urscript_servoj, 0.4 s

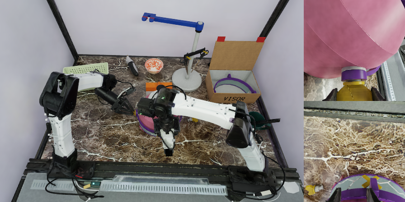R joints 74 127 121 -92 1 -113, 132 -23 123, -4 -13 -99, -6 99 -12, 33. L joints -19 116 74 -62 64 55, 256 150 95, -39 -82 -42, -72 -1 69, 42. Camera -198 36 863, 56 2 -83, 4 -100 0
servoj([1.2939, 2.2215, 2.1182, -1.5980, 0.0104, -1.9690]) # right
rq_move(162) # right
servoj([-0.3256, 2.0219, 1.2887, -1.0773, 1.1153, 0.9686]) # left
rq_move(139) # left

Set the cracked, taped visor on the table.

servoj([1.2936, 2.2233, 2.1254, -1.4917, 0.0105, -1.9735]) # right
rq_move(166) # right
rq_move(167) # left
